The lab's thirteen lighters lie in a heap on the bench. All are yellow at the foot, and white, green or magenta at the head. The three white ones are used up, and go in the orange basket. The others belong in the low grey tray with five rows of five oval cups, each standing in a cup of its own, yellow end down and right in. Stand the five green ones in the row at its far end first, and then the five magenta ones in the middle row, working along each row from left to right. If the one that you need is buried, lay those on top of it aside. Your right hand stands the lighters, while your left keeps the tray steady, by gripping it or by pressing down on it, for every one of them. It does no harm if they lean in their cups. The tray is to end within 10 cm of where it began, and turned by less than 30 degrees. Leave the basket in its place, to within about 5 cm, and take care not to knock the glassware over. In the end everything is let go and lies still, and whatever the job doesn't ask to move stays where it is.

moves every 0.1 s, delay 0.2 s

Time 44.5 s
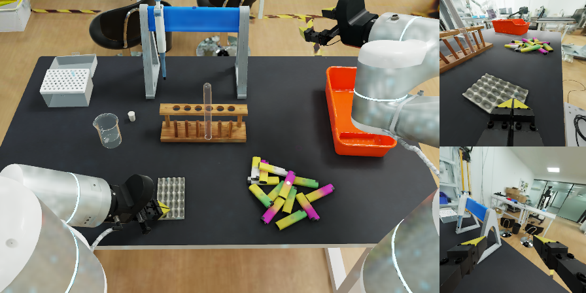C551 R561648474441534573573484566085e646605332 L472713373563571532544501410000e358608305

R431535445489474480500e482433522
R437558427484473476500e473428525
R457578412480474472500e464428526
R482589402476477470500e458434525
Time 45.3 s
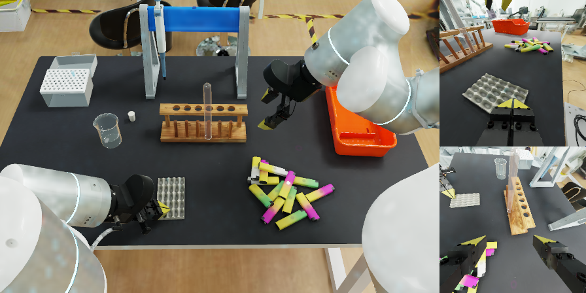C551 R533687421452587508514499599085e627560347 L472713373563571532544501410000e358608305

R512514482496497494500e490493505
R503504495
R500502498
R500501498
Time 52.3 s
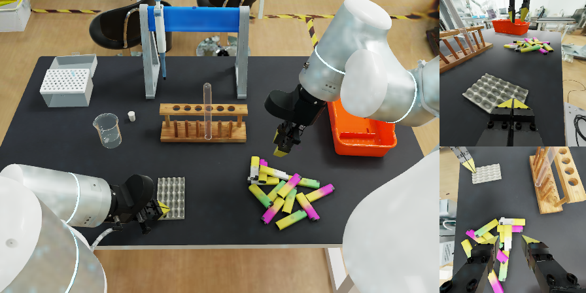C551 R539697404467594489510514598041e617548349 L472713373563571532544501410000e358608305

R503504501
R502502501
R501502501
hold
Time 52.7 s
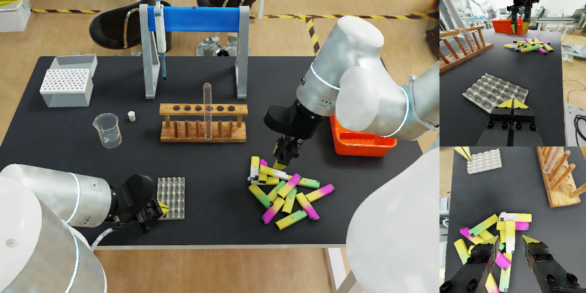C551 R540703402469594488510516598041e616553354 L472713373563571532544501410000e358608305

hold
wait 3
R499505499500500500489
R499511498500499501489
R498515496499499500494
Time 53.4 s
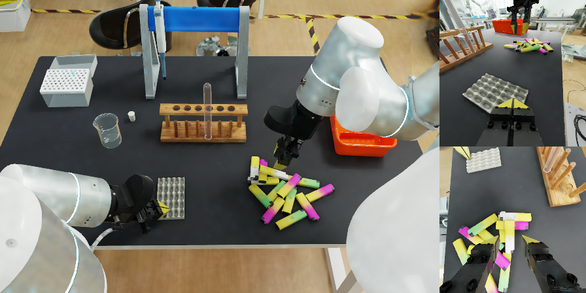C551 R540704402469594488510516598039e615553354 L472713373563571532544501410000e358608305

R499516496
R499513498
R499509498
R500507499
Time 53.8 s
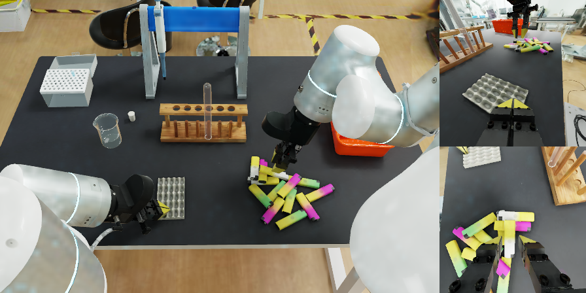C551 R540709402469594487509516598031e615557357 L472713373563571532544501410000e358608305

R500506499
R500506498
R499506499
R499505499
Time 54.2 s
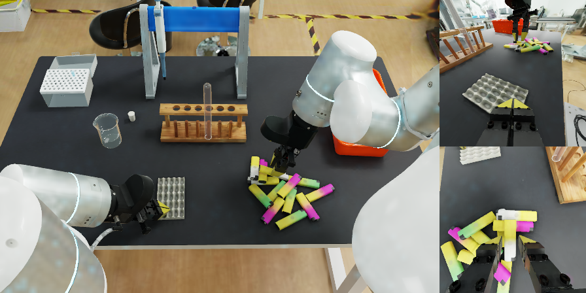C551 R539712401469594487509516598031e614559359 L472713373563571532544501410000e358608305

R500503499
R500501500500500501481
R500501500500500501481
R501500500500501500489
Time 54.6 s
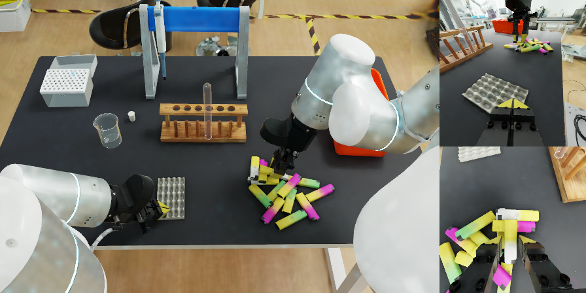C551 R539713401469594487509516598027e614560360 L472713373563571532544501410000e358608305

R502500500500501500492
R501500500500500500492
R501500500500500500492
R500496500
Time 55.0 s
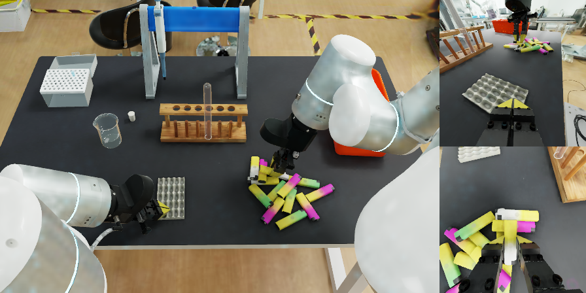C551 R539713401468594487509516598021e615560359 L472713373563571532544501410000e358608305

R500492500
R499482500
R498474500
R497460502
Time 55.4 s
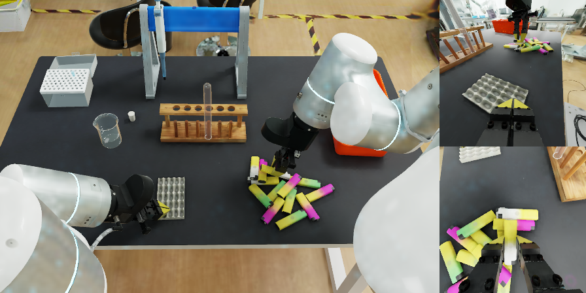C551 R540712401469594487509517598021e615558358 L472713373563571532544501410000e358608305

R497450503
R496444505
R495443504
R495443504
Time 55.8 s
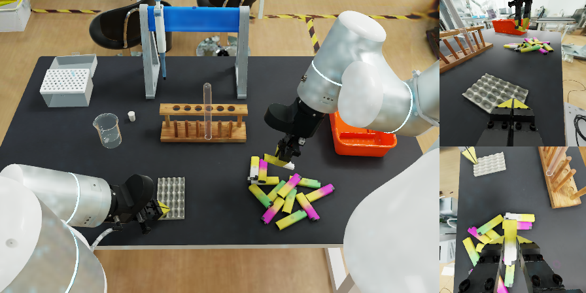C551 R540698400469594486509518598021e616548350 L472713373563571532544501410000e358608305

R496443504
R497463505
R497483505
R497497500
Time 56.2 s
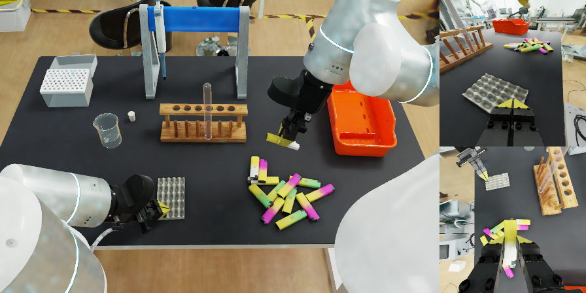C551 R540678400469594487509517598021e617537337 L472713373563571532544501410000e358608305

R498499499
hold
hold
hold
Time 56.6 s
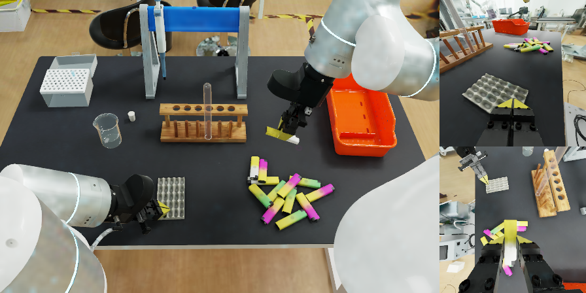C551 R539676401468594487509516598021e617536335 L472713373563571532544501410000e358608305

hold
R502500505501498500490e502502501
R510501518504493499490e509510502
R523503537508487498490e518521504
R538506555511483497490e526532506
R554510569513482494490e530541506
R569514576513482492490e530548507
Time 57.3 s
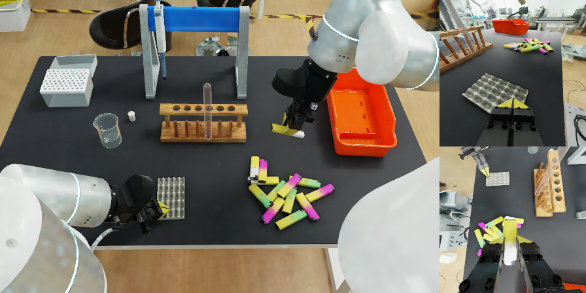C551 R545677407472595489494510599020e622541336 L472713373563571532544501410000e358608305

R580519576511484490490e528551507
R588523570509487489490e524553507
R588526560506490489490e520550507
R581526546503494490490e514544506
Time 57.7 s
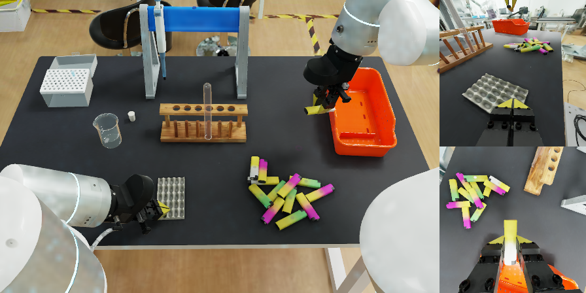C551 R571685432487599497466498594020e633559338 L472713373563571532544501410000e358608305

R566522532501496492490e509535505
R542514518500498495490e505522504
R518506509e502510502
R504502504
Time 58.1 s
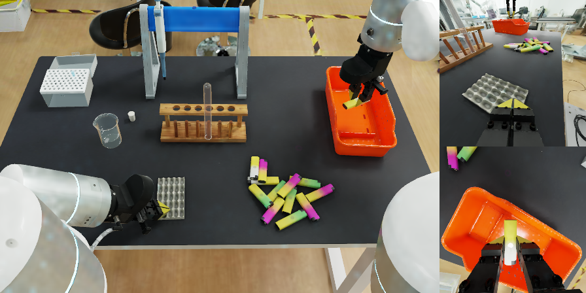C551 R600694446500600499456501590020e639574340 L472713373563571532544501410000e358608305

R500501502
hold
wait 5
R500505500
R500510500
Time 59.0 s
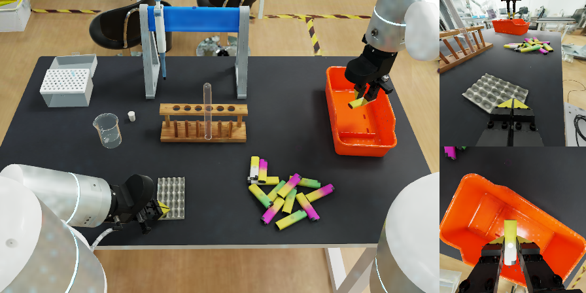C551 R602695448501600499456501590020e639576340 L472713373563571532544501410000e358608305

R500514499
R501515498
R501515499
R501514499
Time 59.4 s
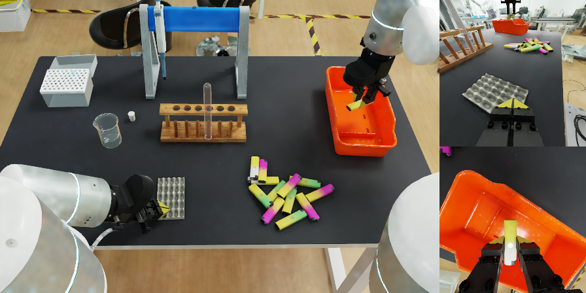C551 R602698448500600499455501590020e639578341 L472713373563571532544501410000e358608305

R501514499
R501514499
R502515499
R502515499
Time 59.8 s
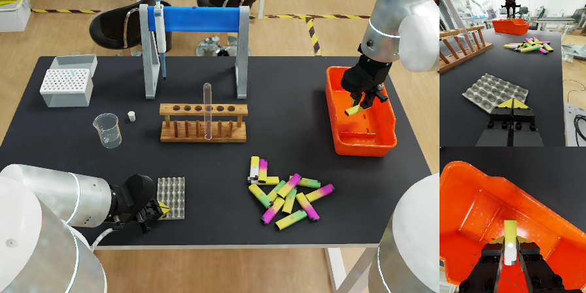C551 R602703448500600499455501589020e639582342 L472713373563571532544501410000e358608305

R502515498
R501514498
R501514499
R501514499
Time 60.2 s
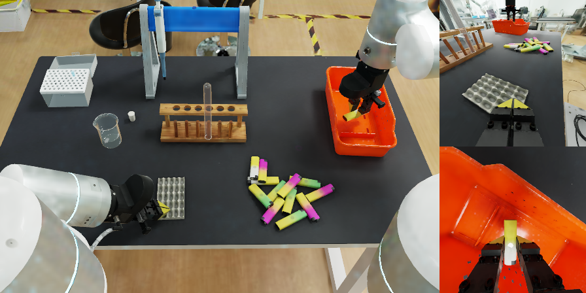C551 R602708448500600499455501589020e639585343 L472713373563571532544501410000e358608305

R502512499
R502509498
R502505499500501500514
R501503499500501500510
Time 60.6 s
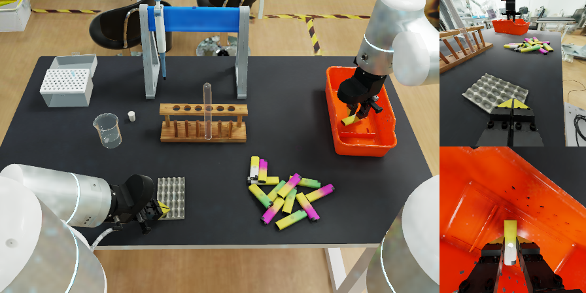C551 R602713448500600499455501590020e639588344 L472713373563571532544501410000e358608305

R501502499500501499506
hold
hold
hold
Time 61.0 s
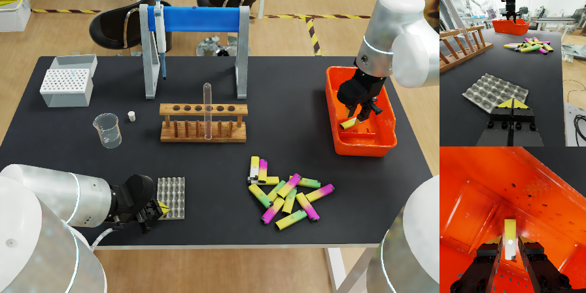C551 R602714448501600499456501590030e639588344 L472713373563571532544501410000e358608305

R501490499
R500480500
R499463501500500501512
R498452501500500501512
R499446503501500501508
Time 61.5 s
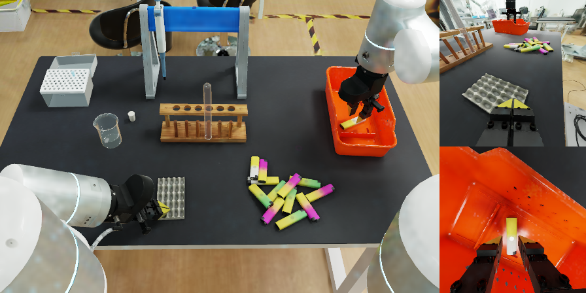C551 R603709447501600498456502590032e639584343 L472713373563571532544501410000e358608305

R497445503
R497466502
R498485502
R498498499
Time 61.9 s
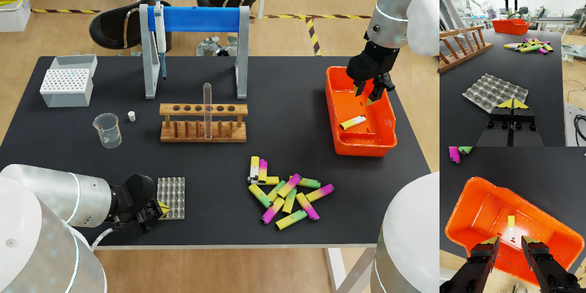C551 R603691448501600498457502590041e639574340 L472713373563571532544501410000e358608305

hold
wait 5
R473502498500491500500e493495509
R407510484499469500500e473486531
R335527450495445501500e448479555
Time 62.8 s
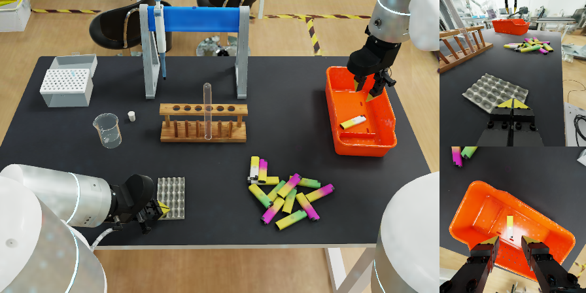C551 R602688448500600499455501589041e637572340 L472713373563571532544501410000e358608305

R370526451494460501500e459488543
R370536419490458502500e451492545
R384540400489452503500e445492544
R413533416490467501500e458497534
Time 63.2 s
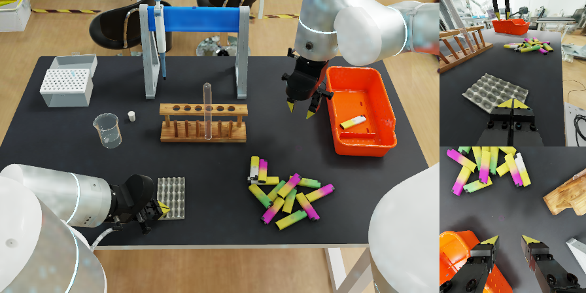C551 R556695435500600496415503552041e624567354 L472713373563571532544501410000e358608305

R448522436492481501500e473502521
R484508476497492501500e489499507
R492505487498496500500
R499502497
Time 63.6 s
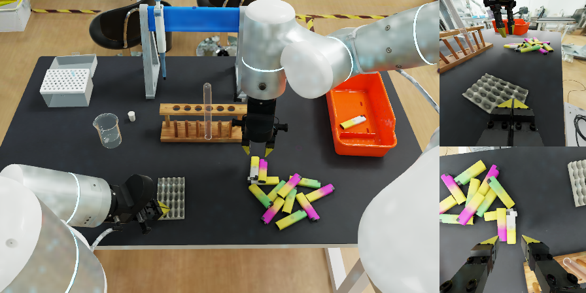C551 R528705409501599486401503514041e611565364 L472713373563571532544501410000e358608305

hold
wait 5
R500504498500500500491
R499507496500500500491
R499510494500500501494
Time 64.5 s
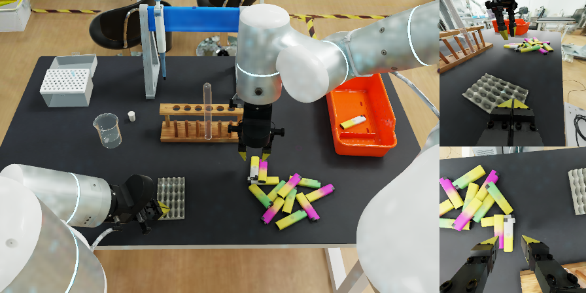C551 R526706406502599485401504512040e609565366 L472713373563571532544501410000e358608305

R498511494
R500511495
R500510496
R500508499
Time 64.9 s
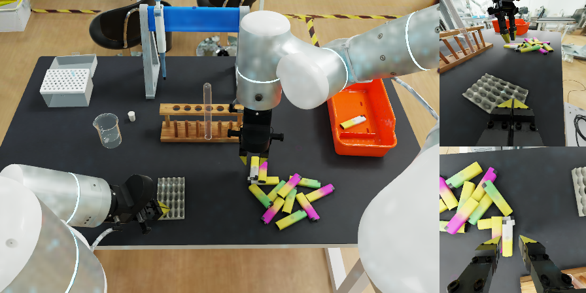C551 R526709405501599485401503512033e609566366 L472713373563571532544501410000e358608305

R500507499
R500505499
R500504499
R500503500
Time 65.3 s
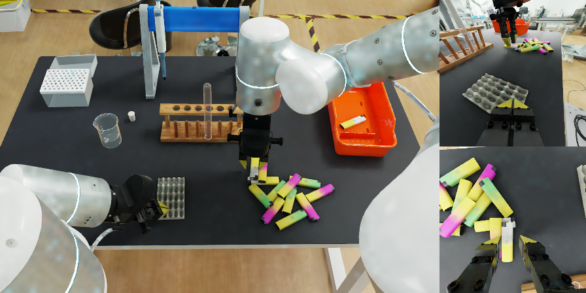C551 R526712404501599485401503512033e608567368 L472713373563571532544501410000e358608305

hold
R500501500
R502500500
R504500500
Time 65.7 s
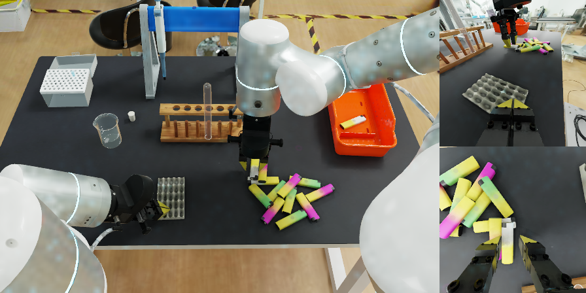C551 R526713404501599485401503512033e608568368 L472713373563571532544501410000e358608305

R506500499
R507500499
R507500498
R503501498
R500502498
